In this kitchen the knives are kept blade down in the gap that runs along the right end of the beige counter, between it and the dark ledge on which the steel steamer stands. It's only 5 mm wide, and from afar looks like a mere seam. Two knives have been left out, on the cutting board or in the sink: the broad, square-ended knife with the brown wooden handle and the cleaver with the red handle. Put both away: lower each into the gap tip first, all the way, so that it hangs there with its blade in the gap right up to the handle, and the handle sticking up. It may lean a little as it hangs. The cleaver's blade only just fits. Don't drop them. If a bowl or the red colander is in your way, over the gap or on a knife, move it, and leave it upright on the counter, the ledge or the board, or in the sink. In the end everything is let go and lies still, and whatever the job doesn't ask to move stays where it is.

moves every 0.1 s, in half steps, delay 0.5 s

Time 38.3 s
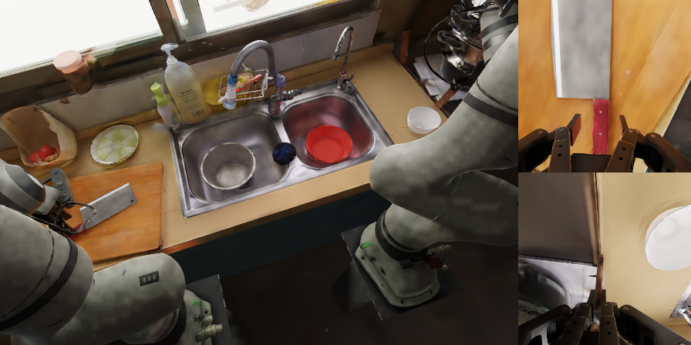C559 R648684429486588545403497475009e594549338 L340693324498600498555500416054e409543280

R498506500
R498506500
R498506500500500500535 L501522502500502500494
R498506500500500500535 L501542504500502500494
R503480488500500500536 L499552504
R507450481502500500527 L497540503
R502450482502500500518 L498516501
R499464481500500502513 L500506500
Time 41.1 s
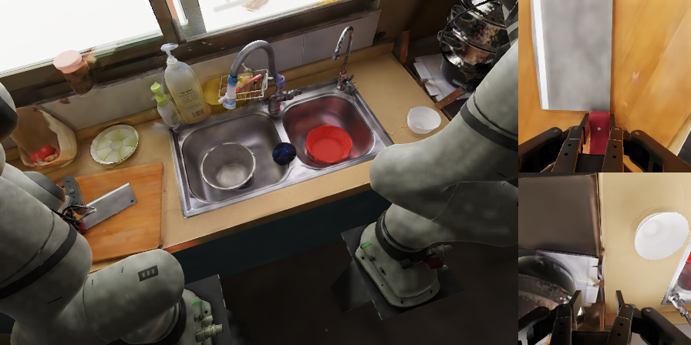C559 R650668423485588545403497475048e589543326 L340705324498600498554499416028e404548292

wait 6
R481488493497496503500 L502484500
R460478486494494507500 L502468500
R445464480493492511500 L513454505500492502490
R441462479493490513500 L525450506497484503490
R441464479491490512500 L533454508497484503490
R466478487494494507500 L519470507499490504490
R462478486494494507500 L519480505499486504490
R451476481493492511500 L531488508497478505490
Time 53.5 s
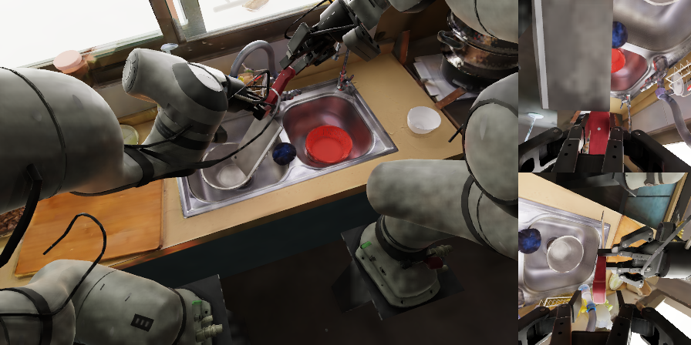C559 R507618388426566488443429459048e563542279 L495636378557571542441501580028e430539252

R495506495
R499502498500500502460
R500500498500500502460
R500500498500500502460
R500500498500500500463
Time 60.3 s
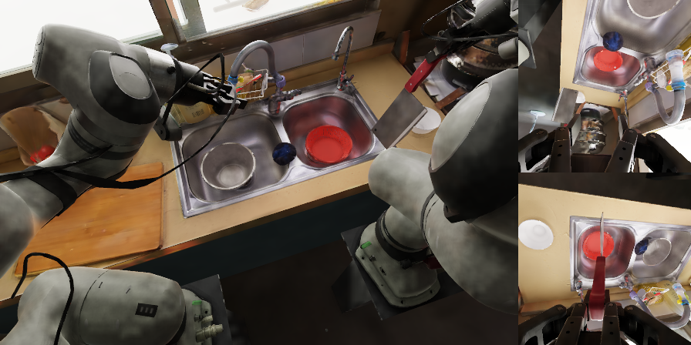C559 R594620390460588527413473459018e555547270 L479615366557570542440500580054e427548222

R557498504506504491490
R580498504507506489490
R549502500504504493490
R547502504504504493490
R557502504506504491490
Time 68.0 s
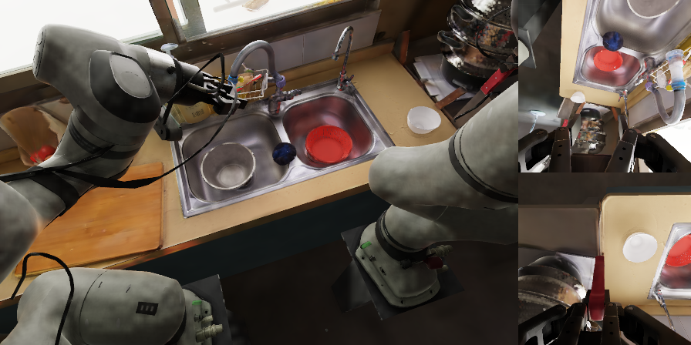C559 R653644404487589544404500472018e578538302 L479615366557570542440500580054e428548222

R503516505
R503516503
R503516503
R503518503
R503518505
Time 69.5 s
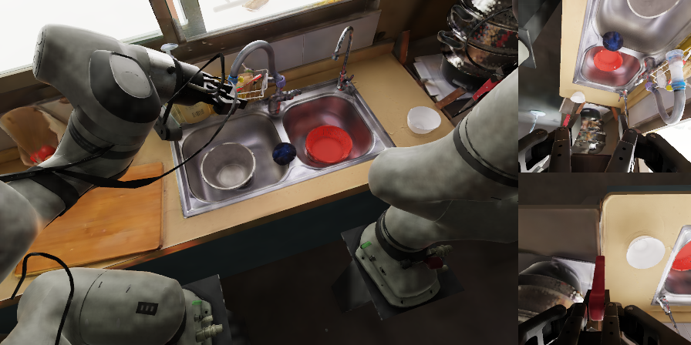C559 R654654406487589544404500472018e582539309 L479615366557570542440500580054e428548222

R501552504
R501572504
R500572506
R500562506
R500562506
R500562506
R498552508
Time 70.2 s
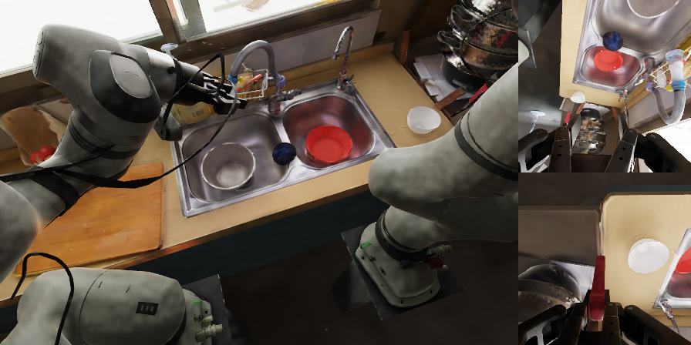C559 R654661406487589545404500472018e584540313 L479615366557570542440500580054e428548222

R499540506
R499520504
R500518500501500502490
R500518500503500503490
R500524500505498503490
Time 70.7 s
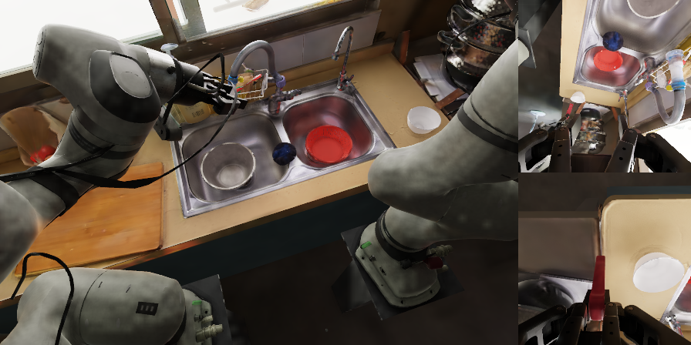C559 R654677407487589544404500472018e589543325 L479615366557570542440500580054e428548222

R500522502
R500516502504500501490
R500514502506500501490
R500516498
R502516499503500503490
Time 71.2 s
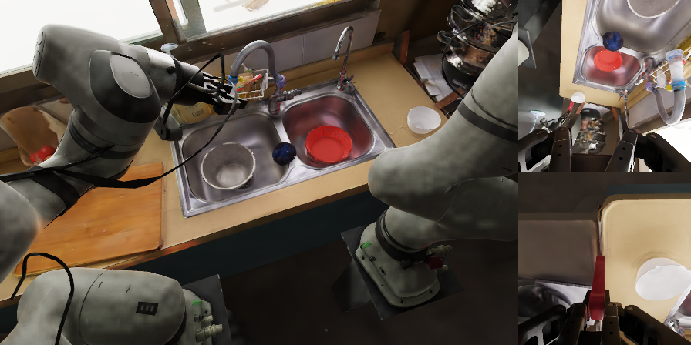C559 R654684407486588546404500472018e592545330 L479615366557570542440500580054e428548222

R500510500
R498510500
R498510500
R498510500
R499510498
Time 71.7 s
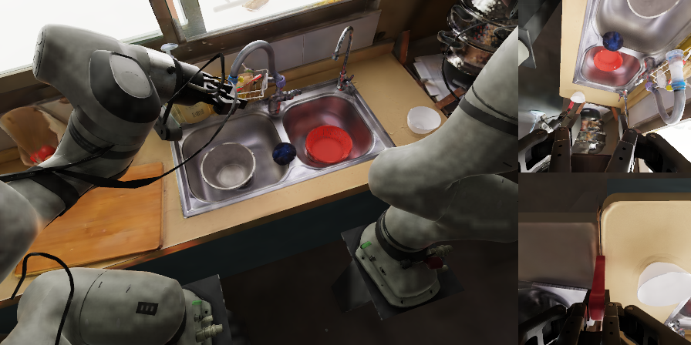C559 R654687407485586549404500472018e593547333 L479615366557570542440500580054e428548222

R499510498
R499510498
R499510498
R499510498498500500526
R499510498498500500526
R499510498498500500526
R498502500500500500518
R502496500502500500509
hold
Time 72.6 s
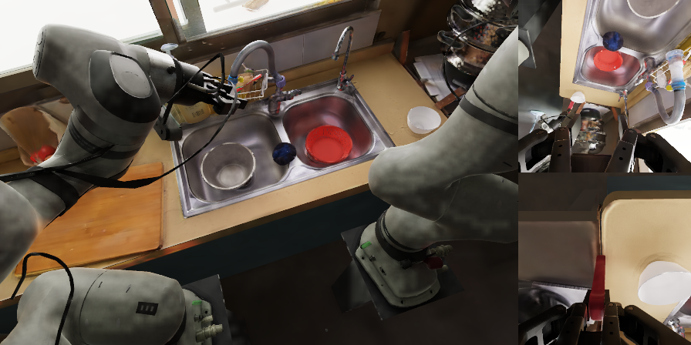C559 R654686407485585550404500472018e594547333 L479615366557570542440500580054e428548222

hold
hold
hold
hold
hold
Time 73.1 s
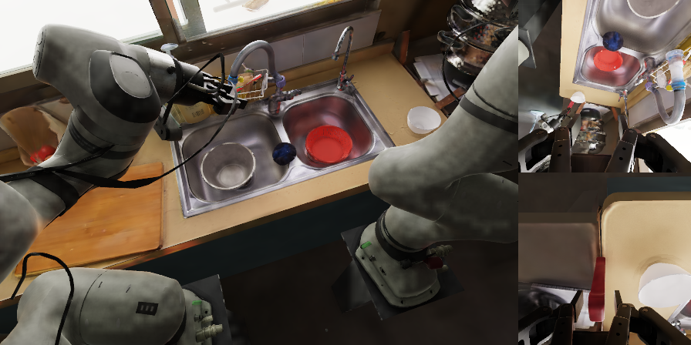C559 R654688407485585550404499472044e594547333 L479615366557570542440500580054e428548222

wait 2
R503476488
R505452479
R509416465500500500504
R508404459
R510400453
R510402453
R505444470
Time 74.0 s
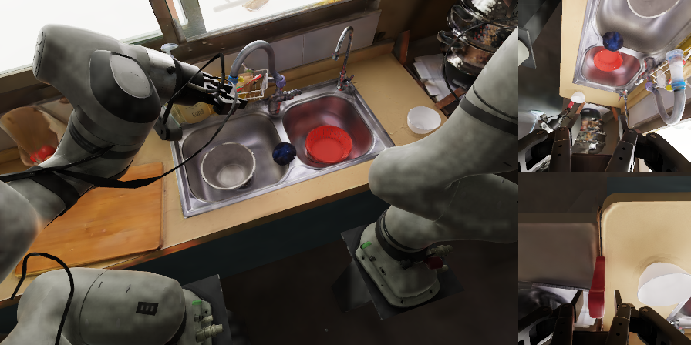C559 R655683405485585550404500472044e592545328 L479615366557570542440500580054e428548222

R501484490
R500516502
R503508503
R504496501
hold
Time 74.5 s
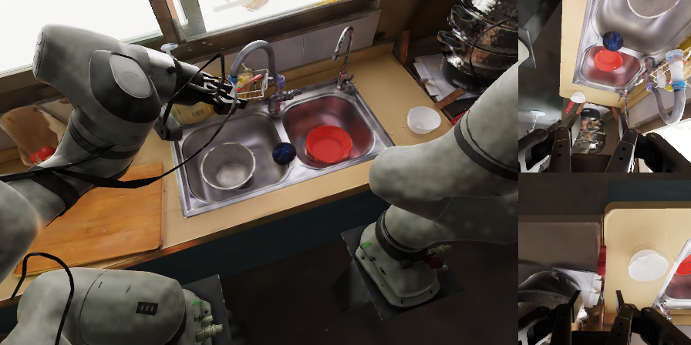C559 R657661396485585551404500472048e585539310 L479615366557570542440500580054e428548222

hold
hold
hold
hold
hold
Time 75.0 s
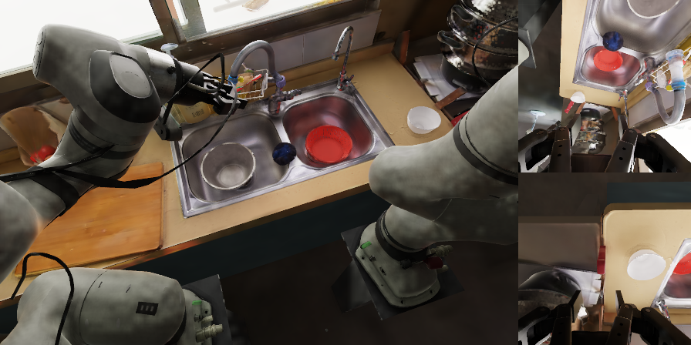C559 R657661396485585550404500472048e584539308 L479615366557570542440500580054e428548222

hold
hold
hold
hold
hold
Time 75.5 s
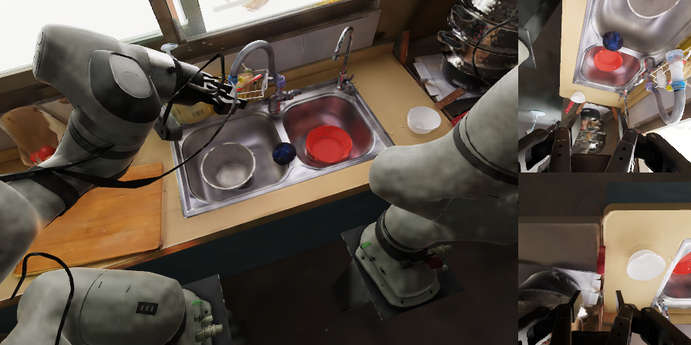C559 R657661396485585550404500472048e584539308 L479615366557570542440500580054e428548222

hold
hold
hold
hold
hold
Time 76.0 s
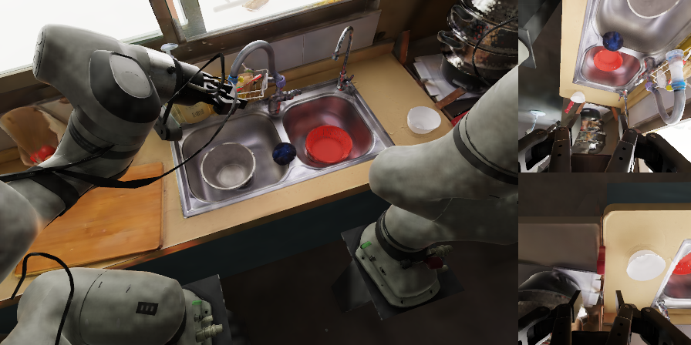C559 R657661396485585550404500472048e584539309 L479615366557570542440500580054e428548222

done
